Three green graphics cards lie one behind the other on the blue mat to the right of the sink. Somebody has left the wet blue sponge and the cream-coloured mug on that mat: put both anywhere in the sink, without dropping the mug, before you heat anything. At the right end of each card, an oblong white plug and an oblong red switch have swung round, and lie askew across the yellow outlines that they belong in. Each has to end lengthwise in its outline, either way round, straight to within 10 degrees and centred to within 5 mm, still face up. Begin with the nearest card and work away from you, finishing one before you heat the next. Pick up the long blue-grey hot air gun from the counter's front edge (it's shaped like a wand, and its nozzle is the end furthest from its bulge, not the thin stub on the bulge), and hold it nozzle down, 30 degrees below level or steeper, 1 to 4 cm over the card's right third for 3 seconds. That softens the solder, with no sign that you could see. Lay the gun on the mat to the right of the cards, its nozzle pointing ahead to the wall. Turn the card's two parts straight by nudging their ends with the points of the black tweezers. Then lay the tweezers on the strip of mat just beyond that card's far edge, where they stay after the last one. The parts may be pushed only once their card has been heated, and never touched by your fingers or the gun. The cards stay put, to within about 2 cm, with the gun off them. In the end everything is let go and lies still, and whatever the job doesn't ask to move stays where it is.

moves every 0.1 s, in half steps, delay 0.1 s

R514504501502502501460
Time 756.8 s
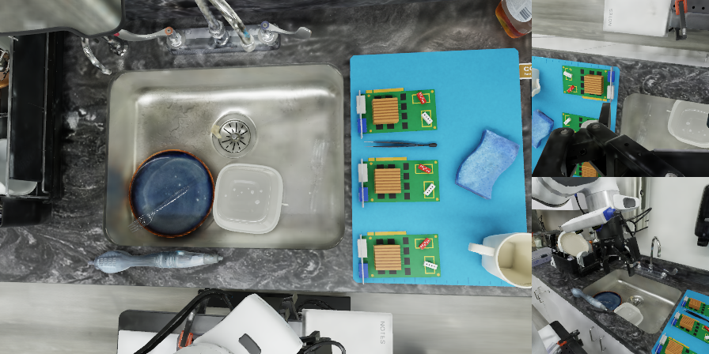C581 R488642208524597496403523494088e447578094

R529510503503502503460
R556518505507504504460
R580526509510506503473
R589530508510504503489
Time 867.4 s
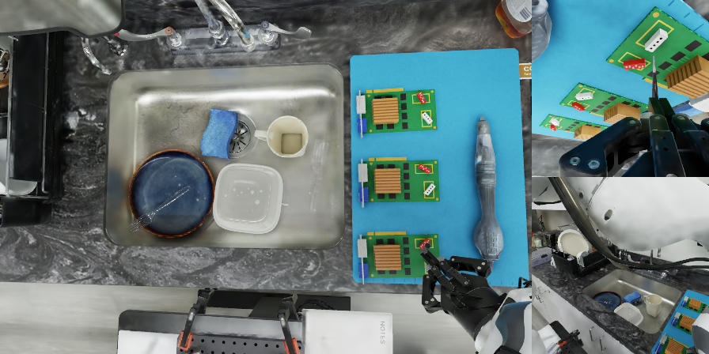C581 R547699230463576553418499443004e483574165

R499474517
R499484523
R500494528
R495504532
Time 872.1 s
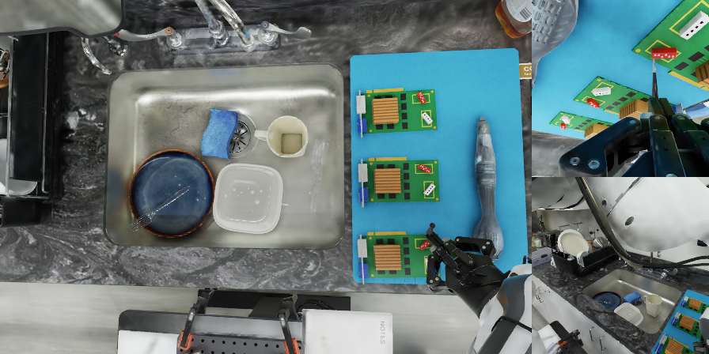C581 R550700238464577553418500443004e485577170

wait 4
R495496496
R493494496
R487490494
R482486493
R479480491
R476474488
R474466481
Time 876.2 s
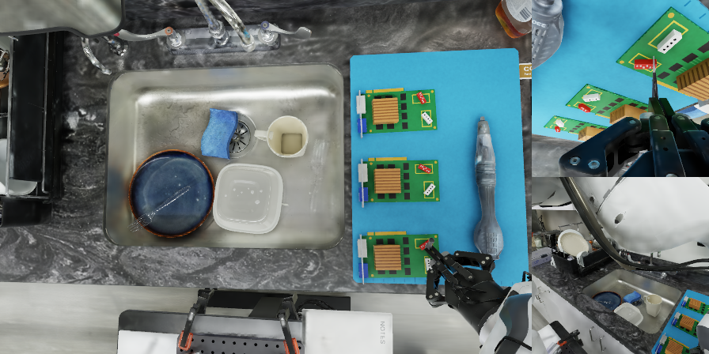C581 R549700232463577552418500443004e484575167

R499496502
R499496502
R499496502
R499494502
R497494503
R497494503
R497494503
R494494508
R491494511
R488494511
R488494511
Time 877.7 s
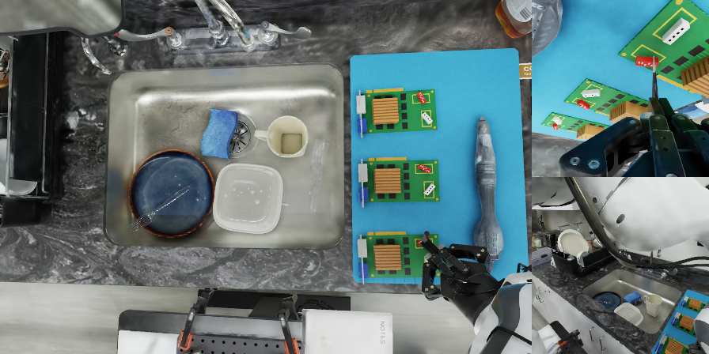C581 R548700235463577552419500442004e484575168

R496494499
R496494499
R496494499
R496494499
R496496499
R497496500
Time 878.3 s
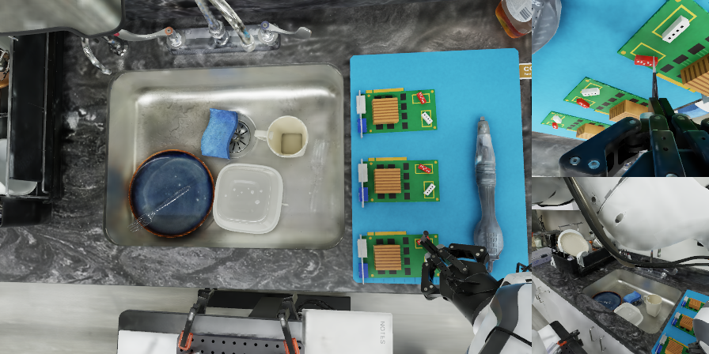C581 R547700235463577553419501442004e483575167

hold
hold
hold
hold
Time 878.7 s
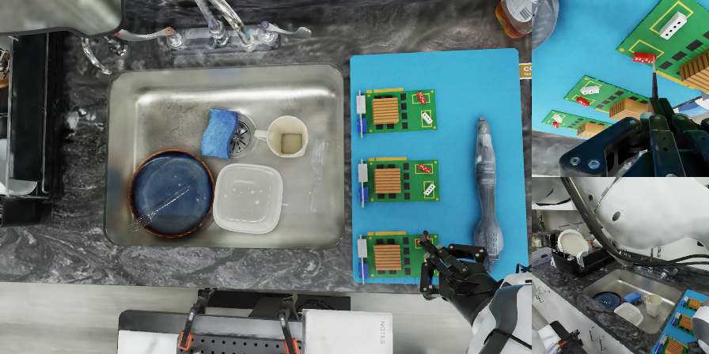C581 R547699235463577553418500443004e483575167

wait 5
R504500495
R506496492
R509492489
R511488486
R513486485
R514482483
R511482486
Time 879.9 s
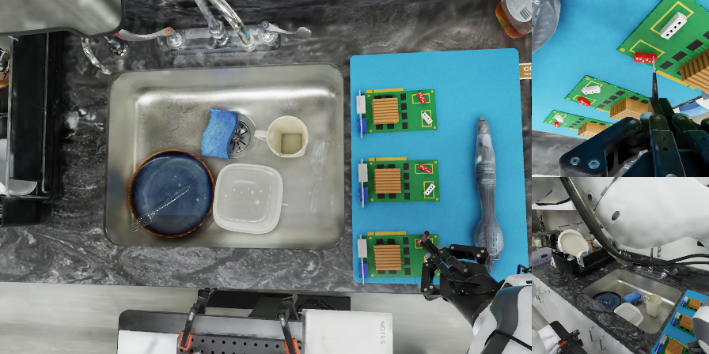C581 R547699235464577553418500443004e483575167

R508482491
R505486497
R503488503
R502492510
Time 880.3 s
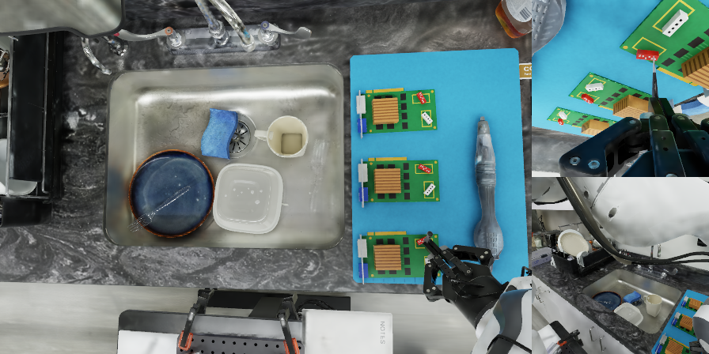C581 R548697235465576554417501444004e482574166

R502492517
R504492524
R507492526
R510494526
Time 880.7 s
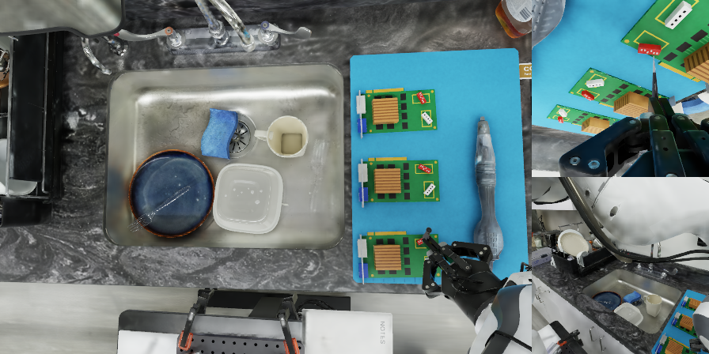C581 R547696237464576554417501444004e482574166

R512498523
R513506519
R513514513
R511522512
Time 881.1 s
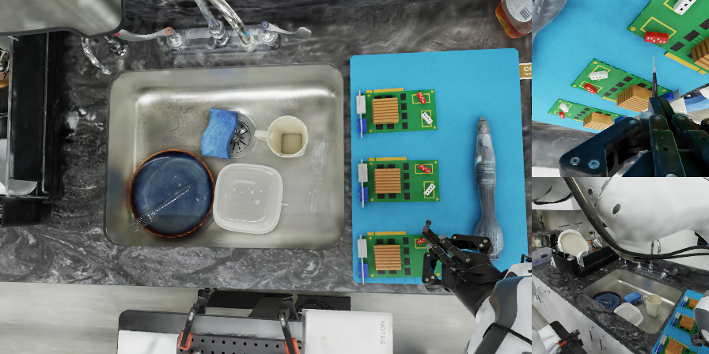C581 R547695240464576554417501444004e482574167

R511528512
R511530512
R511528512
R512524510
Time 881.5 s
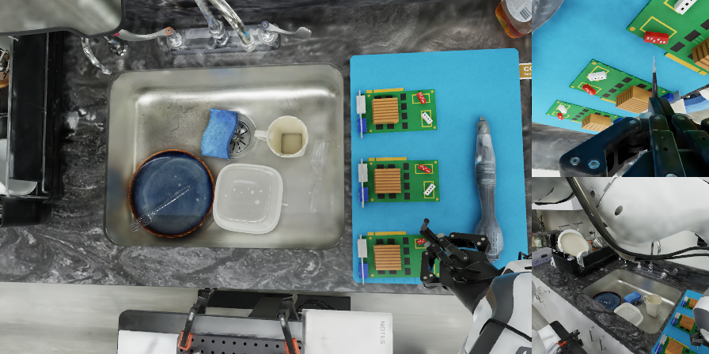C581 R546696240464576553418500443004e482574167

R514520509
R516516506
R516514506
R516514506
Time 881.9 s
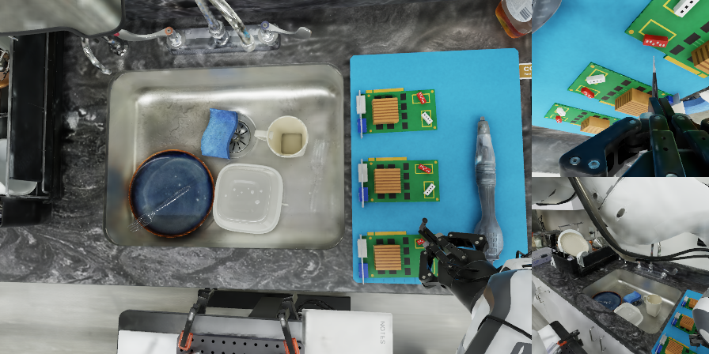C581 R546697240463577553418500443004e482575168

R515512507
R515510507
R515508507
R515508507
R513508506
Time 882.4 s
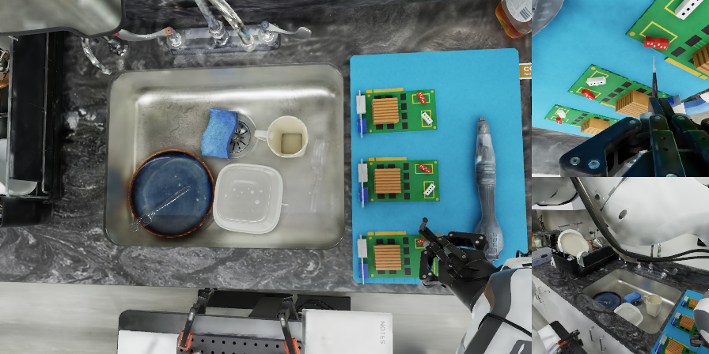C581 R547698240464577553418500443004e483575168

R510508503
R504504501
hold
R498496496
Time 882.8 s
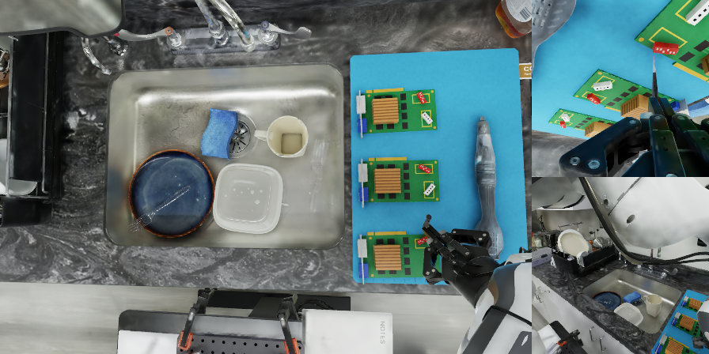C581 R548699241464577552418500443004e484576170

R495494496
R495494496
R495494496
R497494497
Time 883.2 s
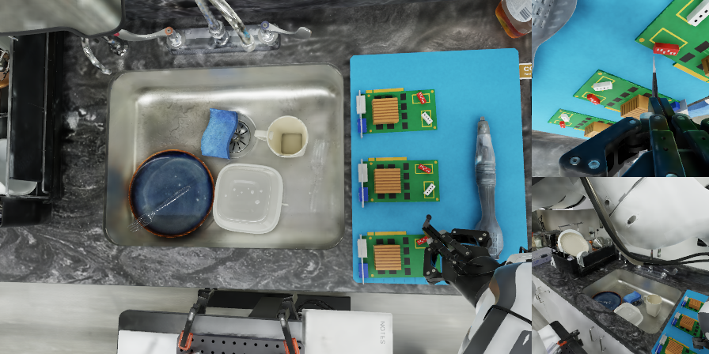C581 R548700241463577552418500443004e484577170

R497494497
R498496499
R498496499
R498496499
R498500496
R501504493
R502510488
R503514484
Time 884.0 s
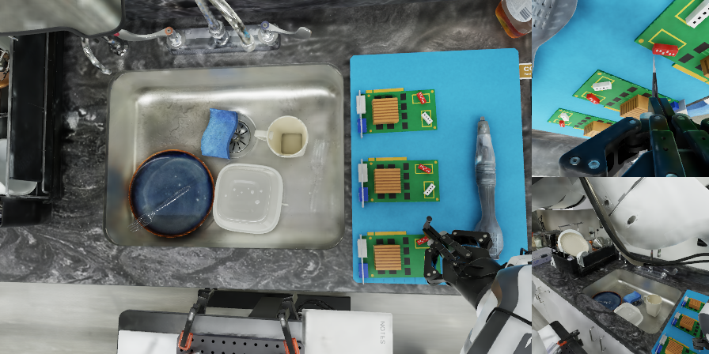C581 R549699241463577553418500443004e484577170

R506516484
R509520486
R506516489
R505512491
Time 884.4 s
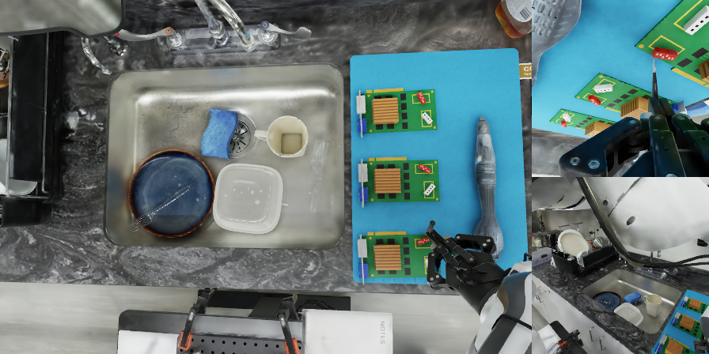C581 R550699239463576553418501443004e485577169

R501506493
R498502496
R498502496
R497502497
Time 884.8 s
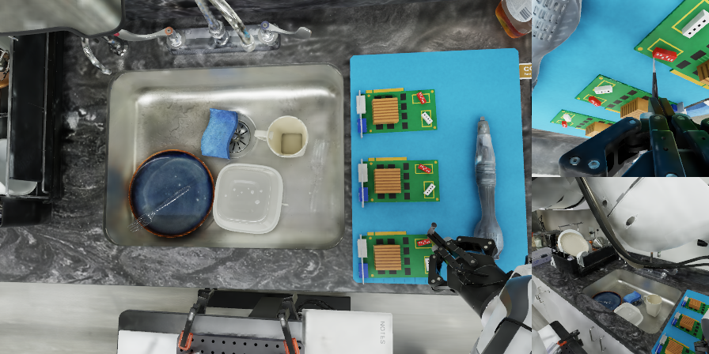C581 R550699238463576553418500443004e485577169

R498502499
R498502499
R498502499
R498502499
R498502499
R500502497
R500502497
R498502499
R500502497
R500502497
R500502497
R498502496
R498500496
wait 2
